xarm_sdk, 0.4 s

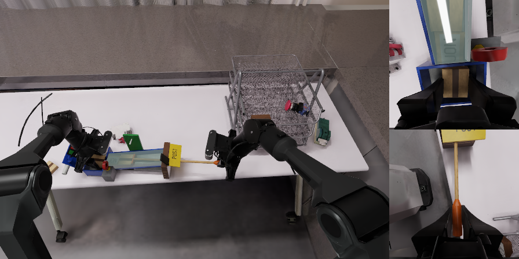R 338 -109 113, 11 32 -94, 98 -17 5, 16. L 401 320 38, -2 -10 -99, -99 17 0, 41. Camera 7 -2 773, 57 -4 -82, -4 -100 1
right.set_servo_cartesian([338.3, -108.8, 113.5, 176.7, -19.6, 81.1])
right.set_gripper_position(133)
left.set_servo_cartesian([401.0, 320.4, 38.0, 179.7, -5.8, -99.9])
left.set_gripper_position(352)

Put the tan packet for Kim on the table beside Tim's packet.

right.set_servo_cartesian([342.4, -101.2, 114.4, 176.6, -19.9, 81.2])
right.set_gripper_position(0)
left.set_servo_cartesian([397.9, 352.3, 150.4, 195.2, -3.3, -89.2])
left.set_gripper_position(297)
